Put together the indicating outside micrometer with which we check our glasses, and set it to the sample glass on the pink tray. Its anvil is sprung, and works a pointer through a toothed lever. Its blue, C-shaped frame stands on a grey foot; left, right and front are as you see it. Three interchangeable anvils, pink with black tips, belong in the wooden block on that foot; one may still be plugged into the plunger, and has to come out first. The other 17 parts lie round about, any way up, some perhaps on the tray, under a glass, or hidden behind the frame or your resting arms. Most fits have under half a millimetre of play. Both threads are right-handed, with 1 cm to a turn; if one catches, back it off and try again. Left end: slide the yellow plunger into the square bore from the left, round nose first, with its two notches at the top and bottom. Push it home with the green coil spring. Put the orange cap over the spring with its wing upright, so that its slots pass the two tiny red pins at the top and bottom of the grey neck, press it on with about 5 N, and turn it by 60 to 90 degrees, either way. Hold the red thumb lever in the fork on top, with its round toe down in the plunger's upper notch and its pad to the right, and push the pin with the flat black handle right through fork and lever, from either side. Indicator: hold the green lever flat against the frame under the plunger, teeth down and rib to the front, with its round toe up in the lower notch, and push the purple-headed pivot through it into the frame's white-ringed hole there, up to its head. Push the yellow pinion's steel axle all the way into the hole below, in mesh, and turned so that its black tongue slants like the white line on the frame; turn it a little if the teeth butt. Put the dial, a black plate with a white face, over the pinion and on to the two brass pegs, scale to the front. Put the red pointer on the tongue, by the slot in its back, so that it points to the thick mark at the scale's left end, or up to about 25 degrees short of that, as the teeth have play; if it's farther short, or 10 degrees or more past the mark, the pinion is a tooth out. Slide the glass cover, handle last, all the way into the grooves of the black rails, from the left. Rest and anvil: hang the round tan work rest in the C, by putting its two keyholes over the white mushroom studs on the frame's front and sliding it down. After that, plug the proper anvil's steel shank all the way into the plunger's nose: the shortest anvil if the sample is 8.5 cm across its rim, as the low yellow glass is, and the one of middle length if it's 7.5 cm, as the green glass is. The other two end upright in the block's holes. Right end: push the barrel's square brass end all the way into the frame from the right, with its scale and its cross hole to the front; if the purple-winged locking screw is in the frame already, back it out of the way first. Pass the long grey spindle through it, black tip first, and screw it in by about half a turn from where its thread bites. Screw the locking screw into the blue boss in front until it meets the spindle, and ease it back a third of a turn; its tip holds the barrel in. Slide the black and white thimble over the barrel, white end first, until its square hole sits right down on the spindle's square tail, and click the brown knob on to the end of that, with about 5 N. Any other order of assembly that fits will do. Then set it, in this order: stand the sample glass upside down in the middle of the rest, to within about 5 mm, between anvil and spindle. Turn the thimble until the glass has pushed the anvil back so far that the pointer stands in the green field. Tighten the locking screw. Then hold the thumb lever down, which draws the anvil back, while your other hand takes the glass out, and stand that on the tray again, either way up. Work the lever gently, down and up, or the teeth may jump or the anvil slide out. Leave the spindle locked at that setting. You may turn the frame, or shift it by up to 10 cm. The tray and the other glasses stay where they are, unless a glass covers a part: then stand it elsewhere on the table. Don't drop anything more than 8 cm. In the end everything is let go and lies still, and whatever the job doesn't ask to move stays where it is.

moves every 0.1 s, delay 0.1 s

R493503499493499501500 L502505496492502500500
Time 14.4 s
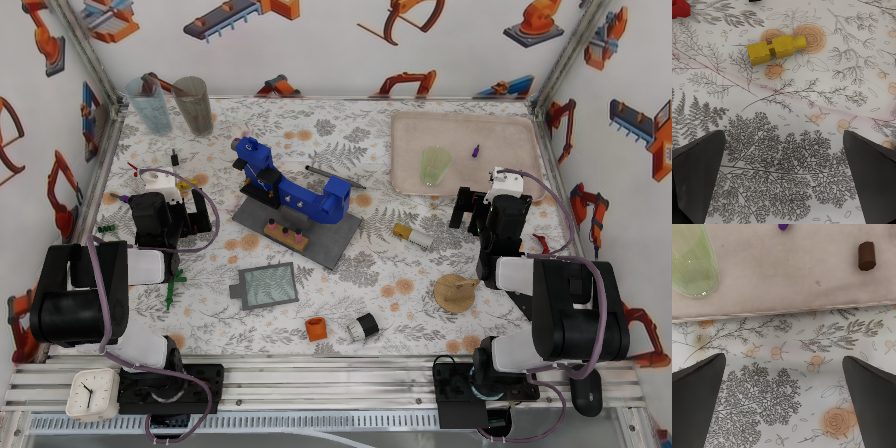C560 R591721388516540590599498483096 L421726387490545589599497513095

R486506498485499502500 L505509492483504500500
R473484509486496503500 L506484503484505500500
R465458519490494503500 L506454515489507501500
R463440515493495502500 L508431514494508501500
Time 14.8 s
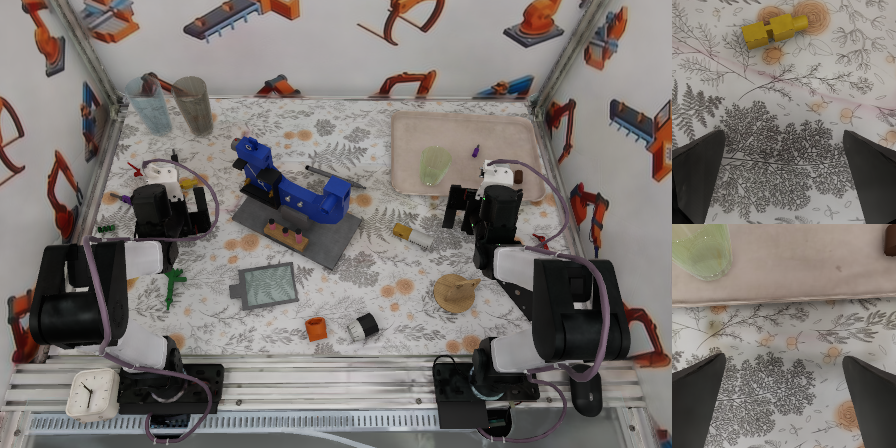C560 R585722389511551585599498488096 L421726388491556583599497512095

R463437506492495502500 L511427505493509501500
R466443489489496501500 L514434487490509501500
R470448479486497500500 L516439476487510501500
R475451467485497499500 L516444464486510500500
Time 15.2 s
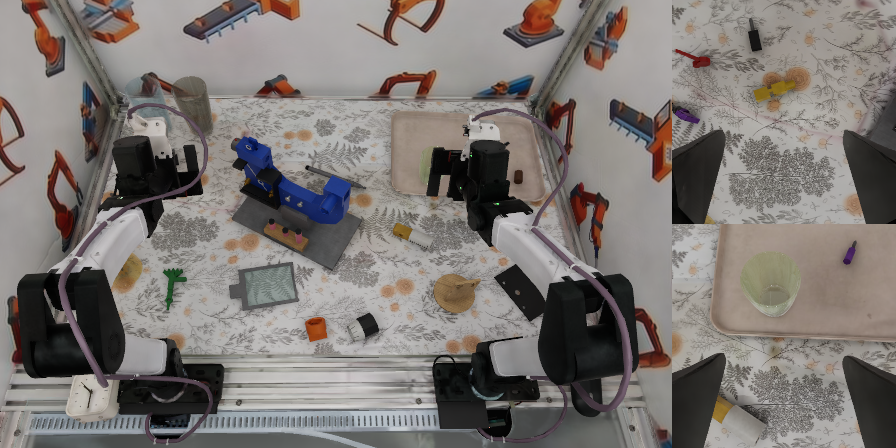C560 R571700395501553584600501498096 L422700394494555583600499508095

R479451460486498498500 L515447457486510500500
R484450452487498498500 L516449449487510500500
R487447448489497498500 L516450444488510500500
R492445444490497498500 L516449439490509500500
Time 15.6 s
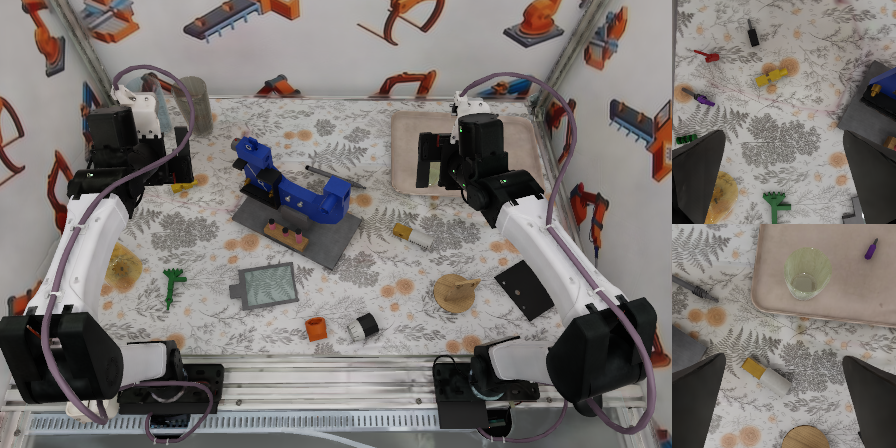C560 R561683386495562579600501506096 L424681386498561579600499503095

R496445440492497497500 L515447436492509500500
R502465453493499497500 L513466450493508500500
R507484468494502497500 L510485466494506500500
R510500482495504497500 L508502479494505500500
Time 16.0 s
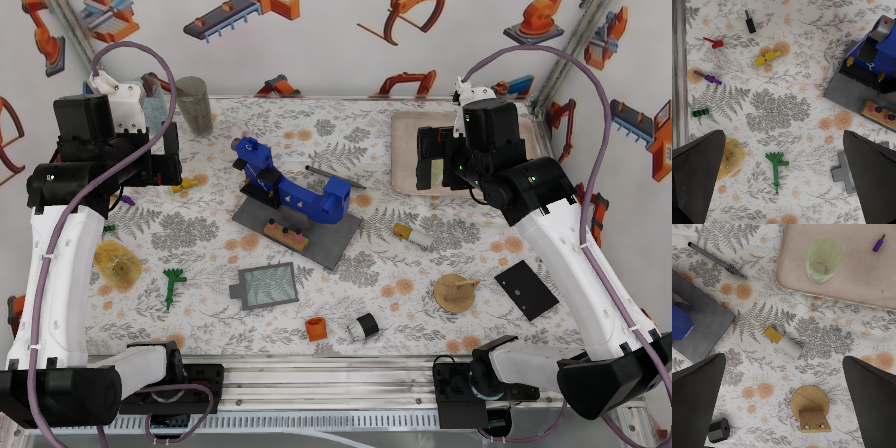C560 R557666373489565575599502512096 L427664373501563577600500499095

R508501490496503497500 L507505487495505500500
R505497494499503498500 L506501491497505500500
R504495496 L506499493499504500500
R503493498 L505497495500504500500
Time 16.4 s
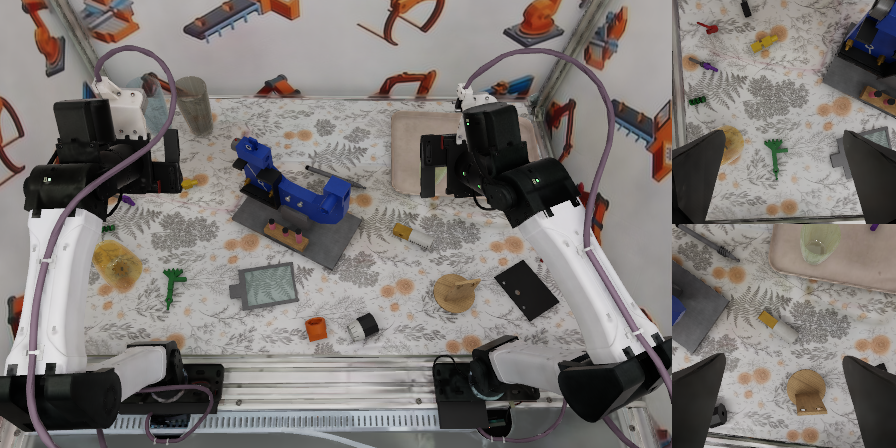C560 R558668370493569572599500510096 L428666369503568573600500496095

R502493500 L504495497
R501495500 L502495498
R500497500 L501494499
L500494500
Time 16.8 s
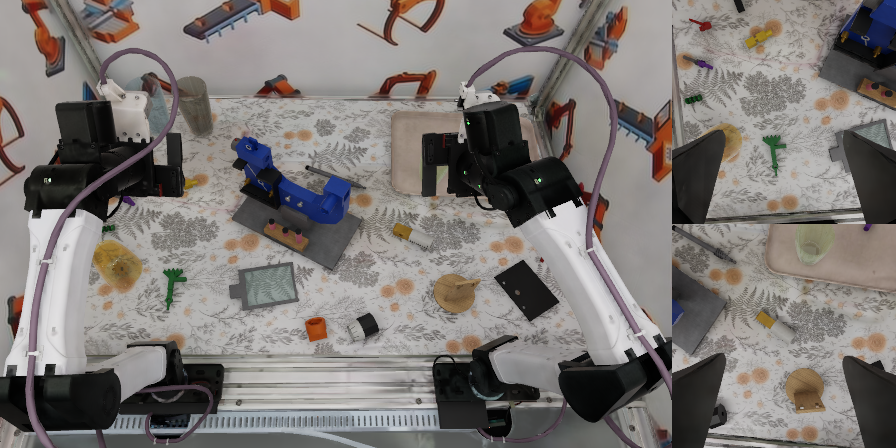C560 R559667370494568573600499509096 L429666368505568573600499494095

L500496501
L500498501
hold
hold
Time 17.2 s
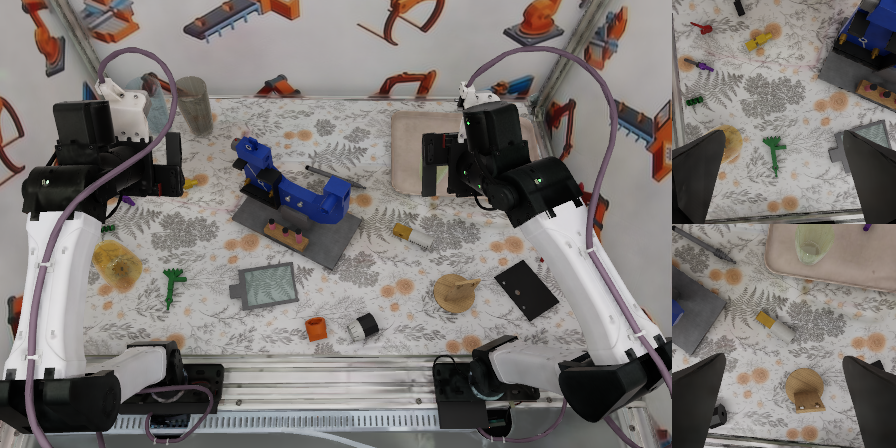C560 R559666370494568573600499509096 L429665368505567574600499493095

R499503497497505502472 L508500512502503500500
R498506494494510503472 L517501524503506500500
R494507494493512502483 L527505531503510500500
R491511496491512501500 L531510538502512500500
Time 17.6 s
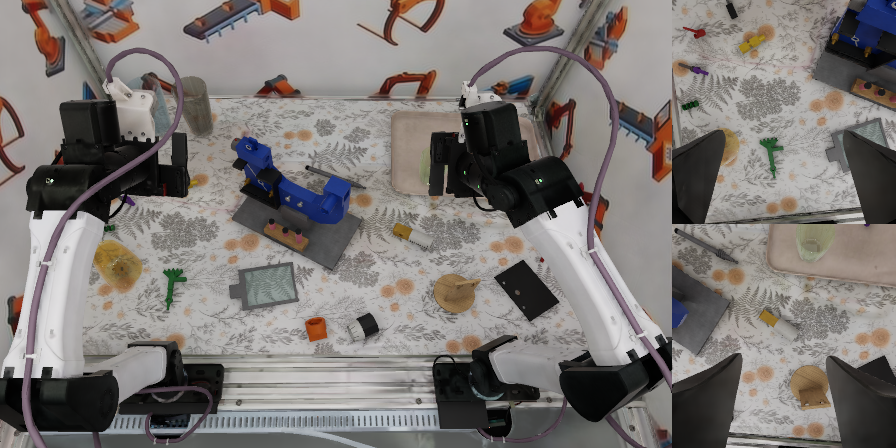C560 R558666369495569572600502505068 L432665369509567573599499489095

R490513497491511500500 L533512539502513500500
R495512497492509500500 L524508532503509500500
R495510497494510499500 L525506532503509500500
R492509497495511499500 L527506534503510500500
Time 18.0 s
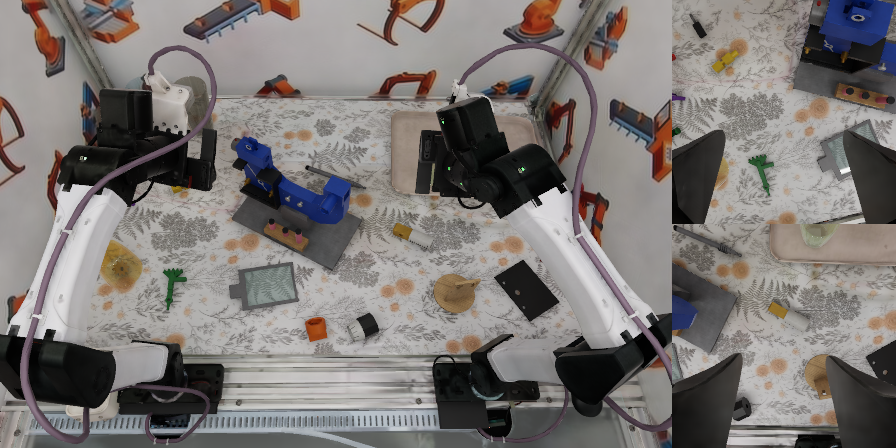C560 R554667368500573568600504496068 L442670377518569570597499476095

R488509498495512498500 L534511538502512500500
R493510499495510498500 L525510531502509500500
R493510499496511497500 L525511530501510500500
R490510498497512497500 L527510532502510500500
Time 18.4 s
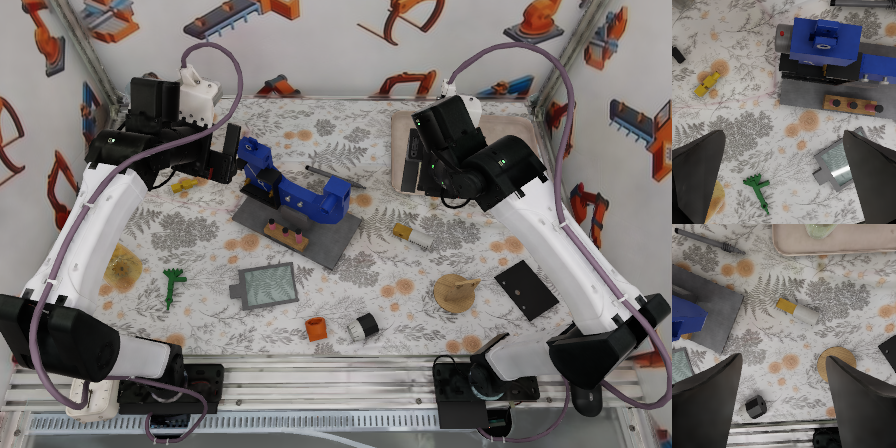C560 R549667367504575566599504489068 L450674383525570566594499465095

R484510498498513497500 L534512537502513500500
R477512498498514498500 L532517533500511500500
R474514499499516498500 L526518529498508500500
R471514500500517498500 L516512521500504500500
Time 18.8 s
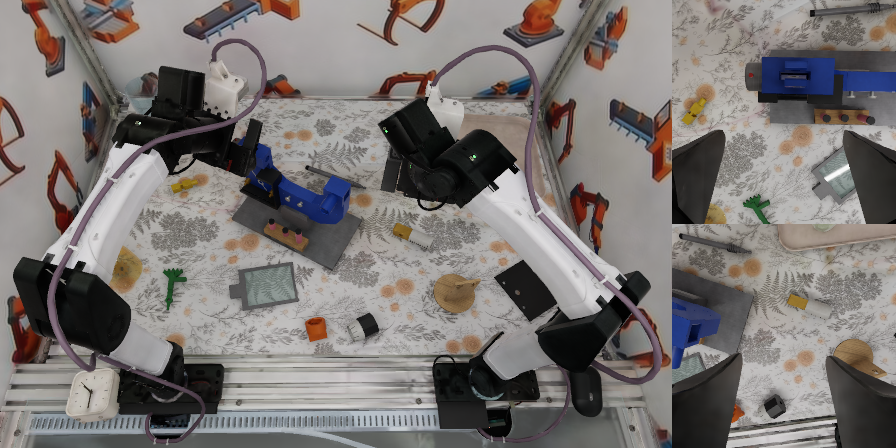C560 R540668366509575565598505480068 L459677390532572562589499455095

R470516500501518498500 L509507516
R472516501503518498500 L504505511
R473516502504518497500 L503504511
R473516503506517498500 L502504510
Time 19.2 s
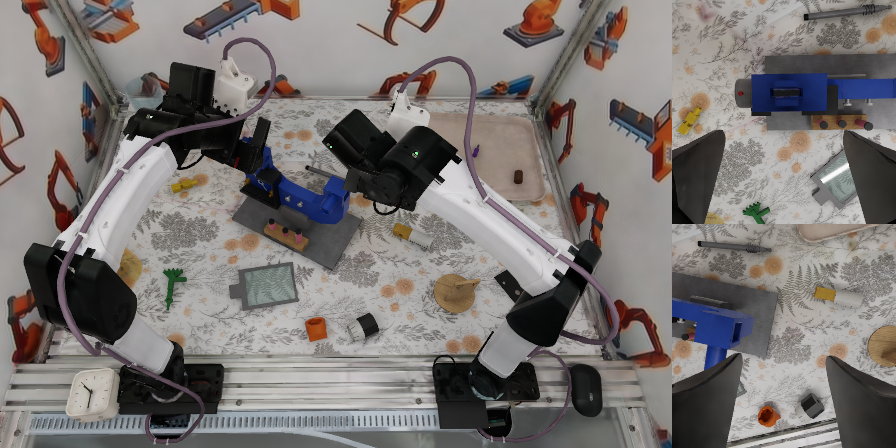C560 R525671366516574566594509467068 L462678392534572561588499453095

R471516504508516499500 L503504510
R473520501510514498500 L502505509
R475521499510513496500 L501505507
R478526499510511493500 L501503504
